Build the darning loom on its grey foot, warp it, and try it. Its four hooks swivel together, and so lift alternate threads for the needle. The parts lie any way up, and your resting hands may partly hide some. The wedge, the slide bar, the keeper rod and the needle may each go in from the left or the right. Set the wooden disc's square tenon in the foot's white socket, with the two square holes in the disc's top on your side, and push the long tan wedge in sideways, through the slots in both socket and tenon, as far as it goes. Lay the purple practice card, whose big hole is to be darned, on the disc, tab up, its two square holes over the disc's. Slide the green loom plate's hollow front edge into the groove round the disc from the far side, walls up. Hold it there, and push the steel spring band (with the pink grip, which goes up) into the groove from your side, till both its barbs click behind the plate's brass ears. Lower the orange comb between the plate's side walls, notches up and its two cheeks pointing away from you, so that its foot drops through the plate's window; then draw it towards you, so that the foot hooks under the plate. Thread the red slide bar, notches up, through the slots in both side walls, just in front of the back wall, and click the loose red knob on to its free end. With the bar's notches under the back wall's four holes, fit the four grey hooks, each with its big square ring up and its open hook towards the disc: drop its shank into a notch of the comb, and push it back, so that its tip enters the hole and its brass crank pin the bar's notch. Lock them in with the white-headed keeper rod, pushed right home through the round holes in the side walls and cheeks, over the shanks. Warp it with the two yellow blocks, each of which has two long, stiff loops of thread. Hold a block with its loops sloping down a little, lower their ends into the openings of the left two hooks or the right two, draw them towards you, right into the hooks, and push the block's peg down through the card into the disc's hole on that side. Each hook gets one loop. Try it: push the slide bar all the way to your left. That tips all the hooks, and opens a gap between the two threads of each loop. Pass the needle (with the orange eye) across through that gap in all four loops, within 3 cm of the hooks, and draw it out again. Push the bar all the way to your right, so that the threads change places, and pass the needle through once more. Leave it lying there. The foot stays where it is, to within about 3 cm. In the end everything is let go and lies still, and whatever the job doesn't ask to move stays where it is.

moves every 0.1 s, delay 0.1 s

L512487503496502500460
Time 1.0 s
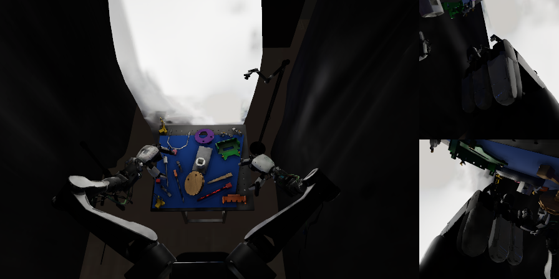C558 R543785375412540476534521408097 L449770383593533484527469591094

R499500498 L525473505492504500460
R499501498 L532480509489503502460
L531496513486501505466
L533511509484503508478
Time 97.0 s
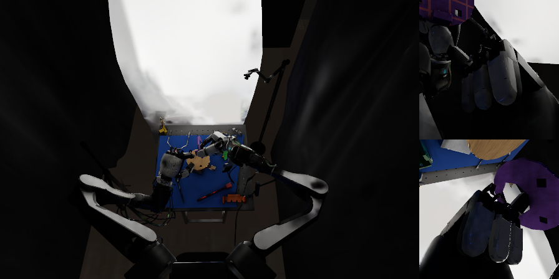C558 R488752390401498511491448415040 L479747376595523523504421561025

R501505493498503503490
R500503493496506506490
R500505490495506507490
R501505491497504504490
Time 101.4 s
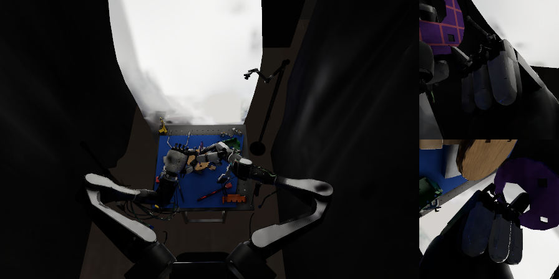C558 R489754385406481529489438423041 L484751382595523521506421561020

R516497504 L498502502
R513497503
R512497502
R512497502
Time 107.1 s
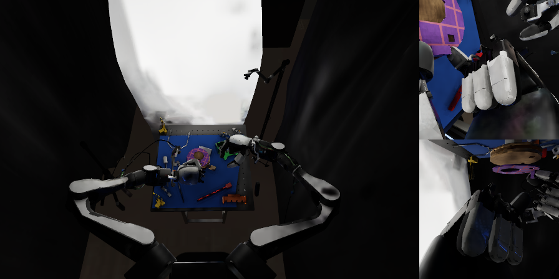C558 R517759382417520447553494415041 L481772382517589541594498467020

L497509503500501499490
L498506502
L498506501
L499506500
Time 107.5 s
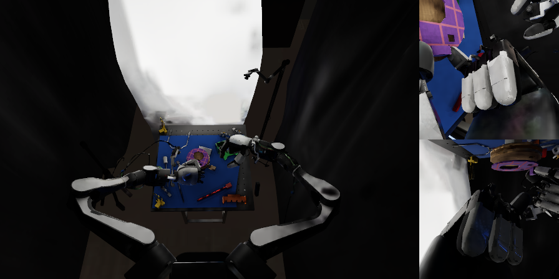C558 R517759382417520447553494415041 L480774383518589542594497466020

L499506500
L500505500
L500503500
hold
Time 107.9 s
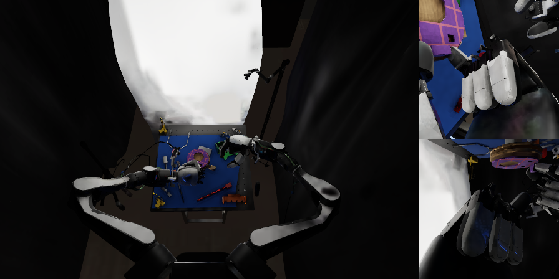C558 R517759382417519447553494415041 L480776383518589541594497466020

hold
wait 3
L499500499501500500490
L500501499
L500503499
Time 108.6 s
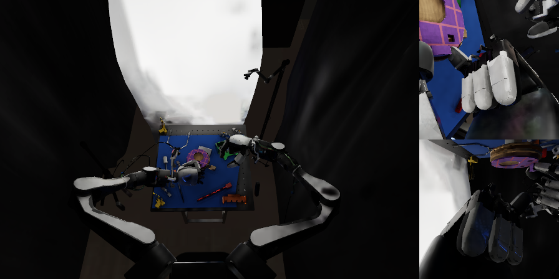C558 R517759382417519447553494415041 L480776383518589542594497466020

L500503500
L500503500
L500503500
L500502500
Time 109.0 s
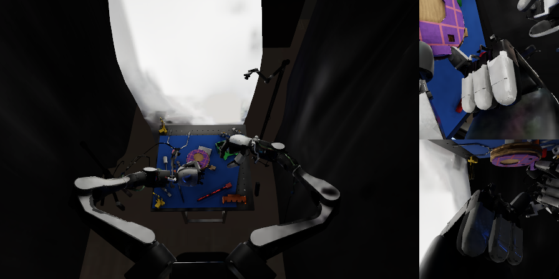C558 R517759382417519447553494415041 L480777383518589542594497466020

hold
hold
hold
hold
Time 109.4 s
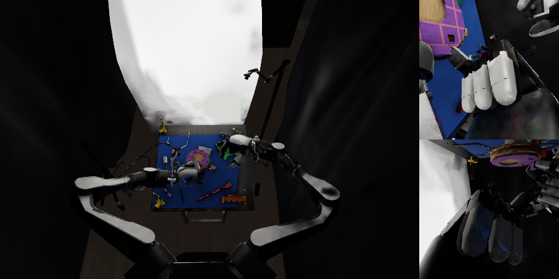C558 R517759382417519447553494415041 L480777383518589543594497465020

L500501500500500500520
L500500500500500500520
L500500500500500500515
L499500501500500500510
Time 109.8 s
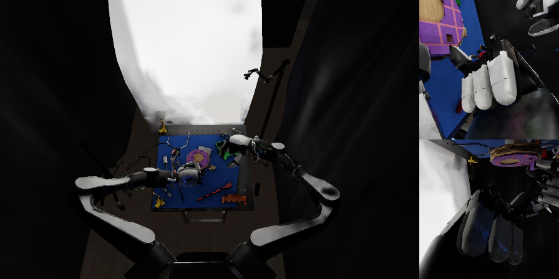C558 R517759382417519447553494415041 L480777383519589542594497465028

L499500501500500500507
L498500501500499501506
L498500501500499501505
L499501501500500500505
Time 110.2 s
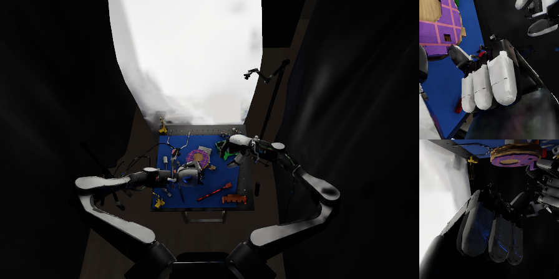C558 R517759382417519447553494415041 L481777383519589542594496465030

L499501500500500500505
L499501500500500500505
L499501500500500501505
hold
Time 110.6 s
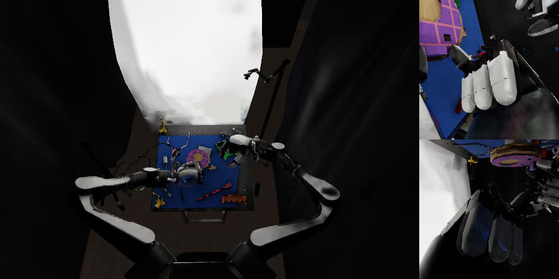C558 R517759382417519447553494415041 L480777383519588542594496465031

R501502515505502498478 L499499500500500500512
R503504530510505497478 L497497501500500500512
R503503531509506498485 L497497501500500500510
R499503531508507497495 L497492501500499500508
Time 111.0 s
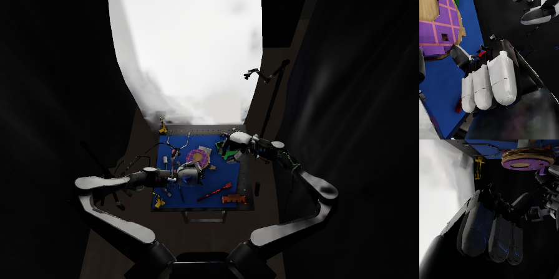C558 R518761390416527453549500413024 L480777383519589542594496465037

R496505534509507495500 L498487501500500500506
R495504530508506496500 L499485501501501500505
R494505531508507496500 L501478501502501499505
R494507534508508494500 L502473500502501498505
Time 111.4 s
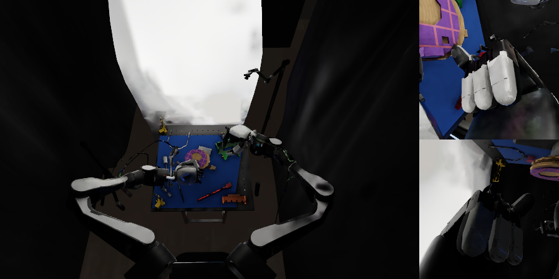C558 R518763402415539465541508409023 L478774383516590540594498466039

R495506529506507495500 L502474500503501498505
R494507529506506493500 L500481500496499498500
R494510532507507491500 L500486500489496497500
R494507525505506493500 L501487503493497497500
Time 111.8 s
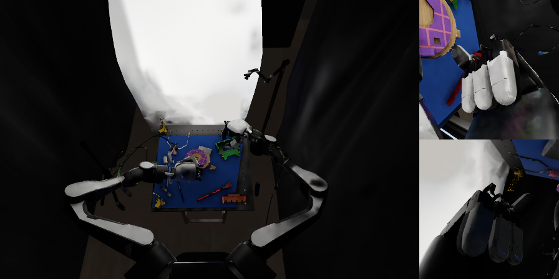C558 R518767415418553478533513407023 L478768383517593532595493471039

R493509522503506493500 L499488503492497496500
R495513528505507488500 L497489502487495495500
R494516527502507485500 L493488505486494496500
R491517522501506485500 L492489506486494496500
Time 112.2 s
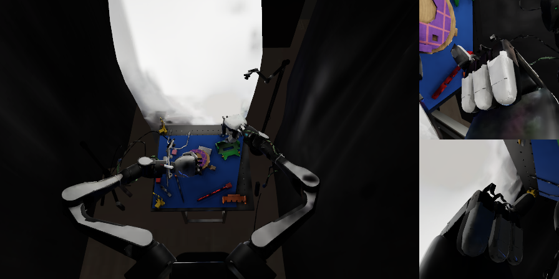C558 R519772425426566489526513404023 L476766384518597514597485481039

R490517516500503484500 L491490507486495496500
R490518511498502483500 L490492506485495496500
R488518504495501484500 L490492507486494496500
R486518500494500485500 L489493507486494496500
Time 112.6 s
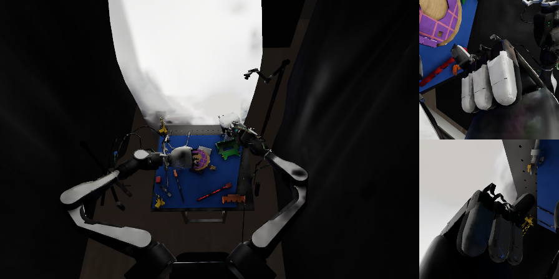C558 R518779430445583490525505403023 L471764386522597492598478497039

R486522496494498486500 L489494506486495496500
R487526493494497486500 L489495506485495496500
R490517495496498491500 L488496506485495496500
R493508497498499497500 L488496507485495496500
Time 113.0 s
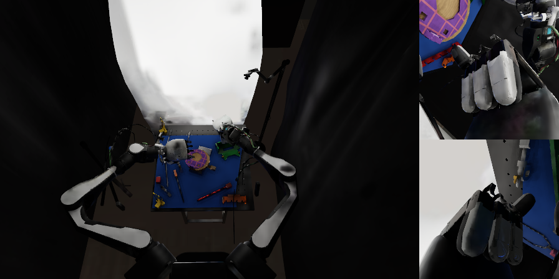C558 R515787429461590482528493404023 L466763387528591471596475513039

R497501500 L488497507485495496500
L488497507485495496500
R502499501 L488498506485495497500
R502499501 L488498506485495497500
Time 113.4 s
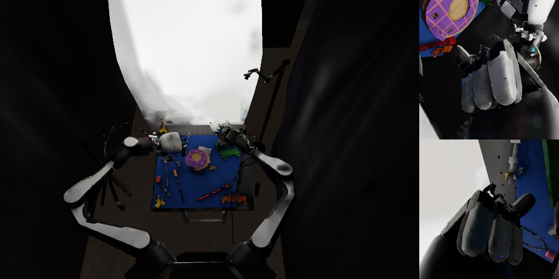C558 R513788428461590482528493404023 L460763390536580452593476529039

L488499506485495496500
L488499506485495496500
L489500505484495497500
L490500504485495497500
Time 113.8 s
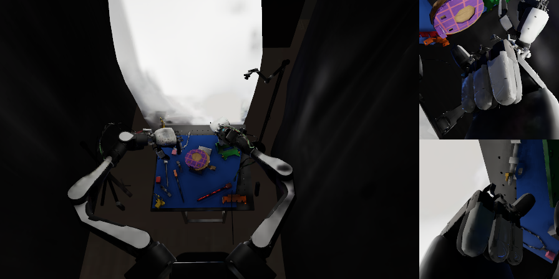C558 R514788428461590482528493404023 L456762392545565439588480544039

L494500503492498498500
L495500502492498498500
L496499500489497497500
L496500501490498498500
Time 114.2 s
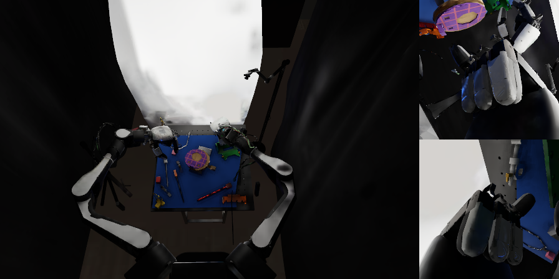C558 R514788428461590482528493404023 L453763393551553433584486553039

L495500502488497497500
L495499501485496496500
L496500501484495497500
L498500501484495497500
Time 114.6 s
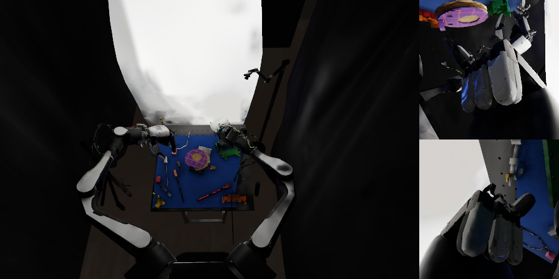C558 R514788428461590482528493404023 L450762394559536428578495562039

L500500500491498498500
hold
L502499498
L502499498
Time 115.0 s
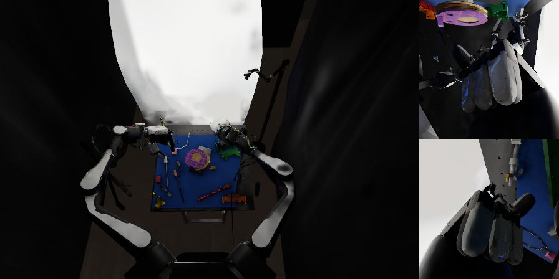C558 R514788428461590482528493404023 L450763394562529427576499565039

L502499498
L501499498
hold
hold
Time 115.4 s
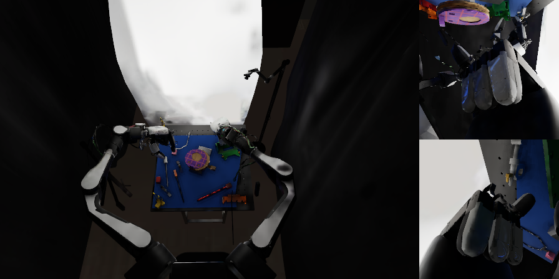C558 R514788428461590482528493404023 L450763394561529426577499564039

hold
R502507500
R503513500
R503516499
R503515498500501498500
R500511499
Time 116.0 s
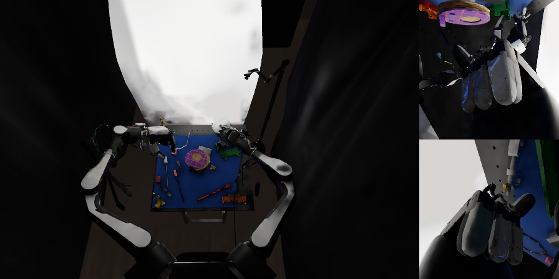C558 R516792429461590483526493404023 L450763394561529426577499564039

R498509499
R497508499
R498506499
R498504499
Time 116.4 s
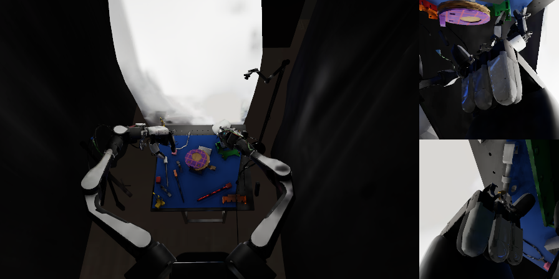C558 R517794429462591483526493404023 L450763394561529426577499564039

R497502499
R497502498499500501479
R497502498499500501479
R498501499500499500489
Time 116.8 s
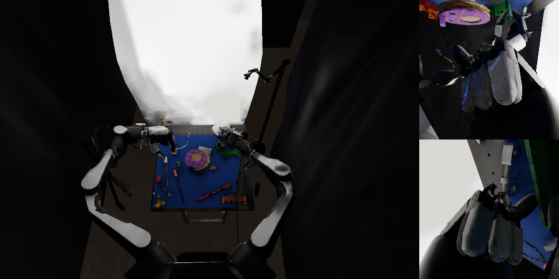C558 R516795429462591483526493404004 L450763394561529426577499564039

R498501499
R498501499
hold
R499492499
R498483498
R500477500
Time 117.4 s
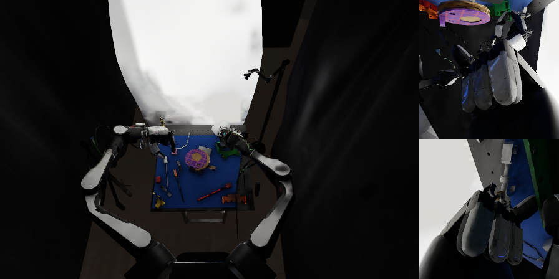C558 R516794428463591481527491404004 L450763394561529426577499564040

R501472503
R503481503
R504490502
R504496501
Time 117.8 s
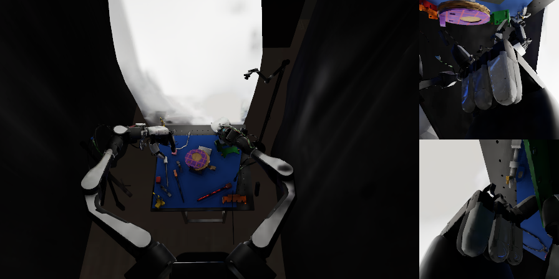C558 R515788428462591482527492404004 L450763394561529426577499564040

R503497502
R502497502
R502496502
R502496502
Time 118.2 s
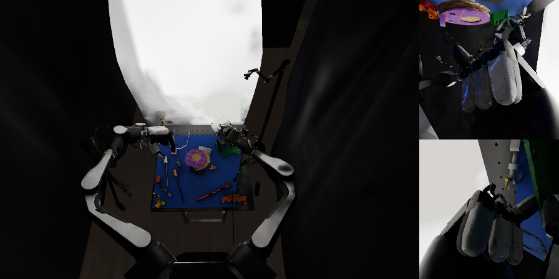C558 R516787428462591482527492404004 L450763394561529426577499564040

R501498501
hold
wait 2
R495490503500508501499
R490480506501515501499
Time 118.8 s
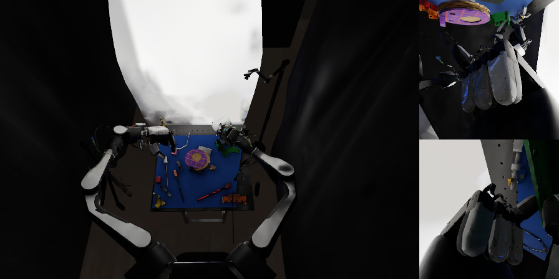C558 R516786428459590484521492403004 L450763394561529426577499564040

R481478512503516498499
R469483514503515499499
R460489513503515499499
R462493512502514499499
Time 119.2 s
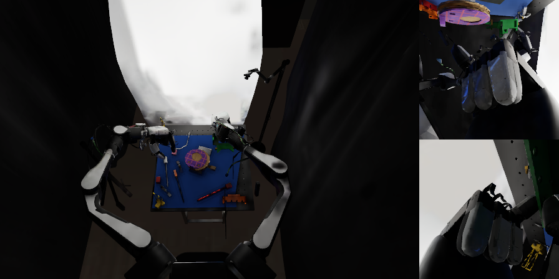C558 R509779434458591498497496400004 L450763394561529426577499564040

R471496507501508499499
R474498504501507499499
R477498504501509500499
R481498504501509499499
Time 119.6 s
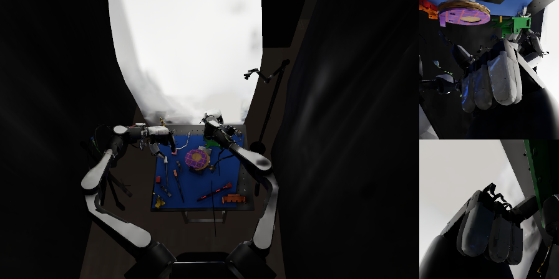C558 R501778437459591505483497402004 L450763394561529426577499564040

R482498503501507499499
R485499501501503500499
R487499499501503500499
R490499497501505500499
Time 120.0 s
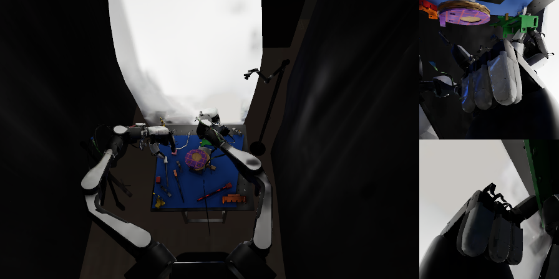C558 R496777438459591509476498403004 L450763394561529426577499564040

R491498497501507499499
R489498497501507499499
R488499497501506500499
R490499497501504500499
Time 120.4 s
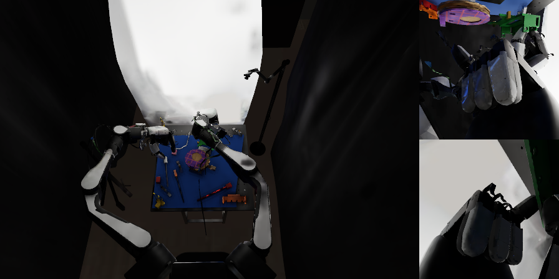C558 R494777437461591514466500406004 L450763394561529426577499564040

R494499498
R497499499
hold
hold
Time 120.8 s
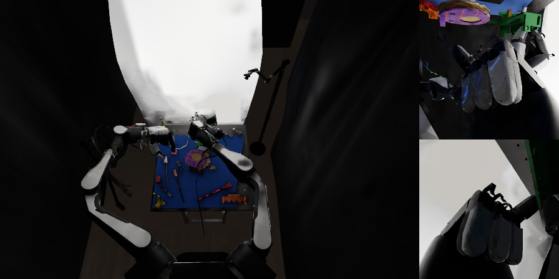C558 R493777437462591515465500406004 L450763394561529426577499564040

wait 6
R499499497
R499499494
R498499493
R499499495
R501500496
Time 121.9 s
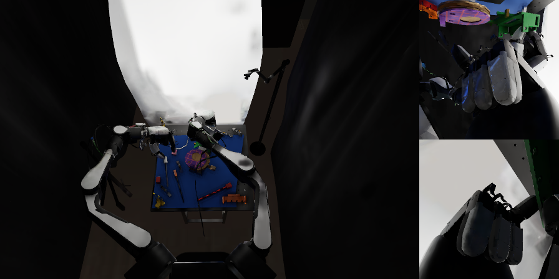C558 R491777434461591515465500406004 L450763394561529426577499564040

R502502495
R501502495
R501502495
R502502497
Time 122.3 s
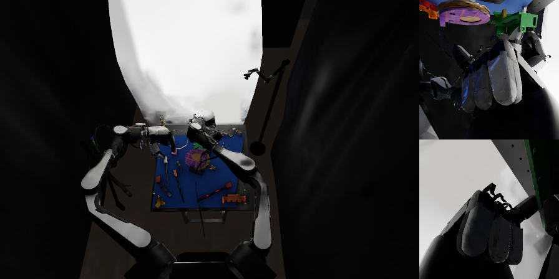C558 R491776433461591515464501407004 L450763394561529426577499564040

R503502499
R503502500
R502502500
R501502499
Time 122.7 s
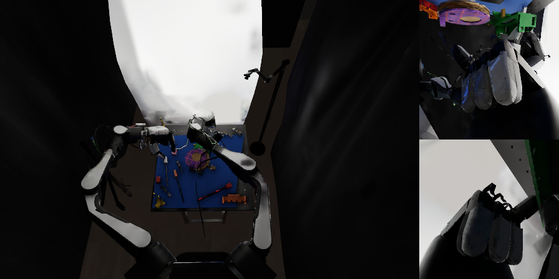C558 R491777433461591515464501407004 L450763394561529426577499564040

hold
hold
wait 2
R499498499
R498497497
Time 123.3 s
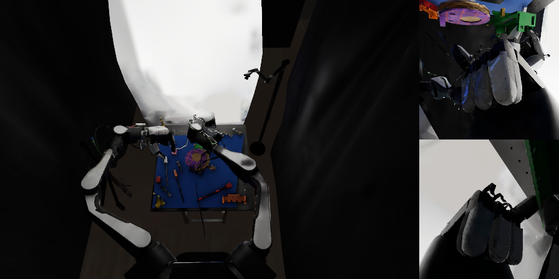C558 R492777432462591515464500407004 L450763394561529426577499564040

R498497497
R498496498
R499497499
R499497500
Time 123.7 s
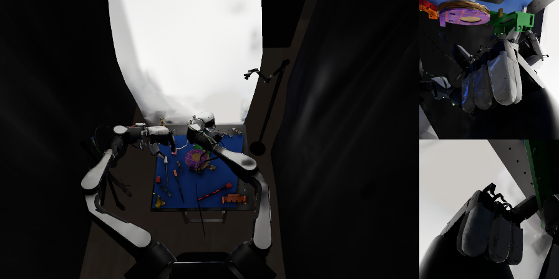C558 R491776431462591515464500407004 L450763394561529426577499564040

R499498500
hold
hold
R499498501
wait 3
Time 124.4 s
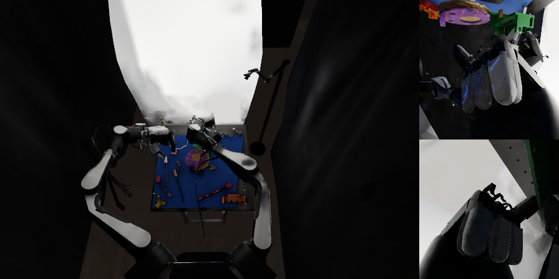C558 R491776431462591515464500407004 L450763394561529426577499564040

hold
R500501499
R500502499
R500502498
R500502496
R499502495
R499503494
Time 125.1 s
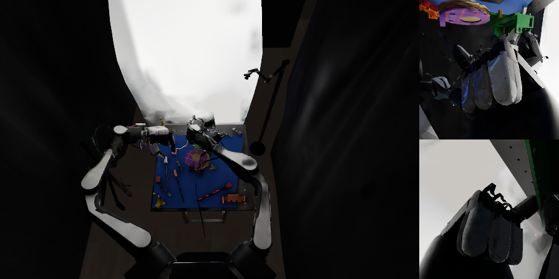C558 R491776431462591516464501407004 L450763394561529426577499564040

R499503496
R499503497
R499503497
R499503497
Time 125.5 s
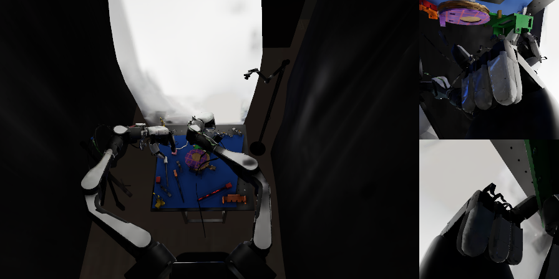C558 R491775431462591516464502407004 L450763394561529426577499564040

R499503497
R500503498
R500502498
hold
R500501501
R500501502
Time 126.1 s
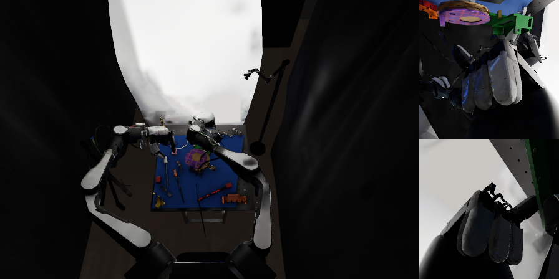C558 R491776431462591516464502407004 L450763394561529426577499564040

R499501502
hold
hold
hold
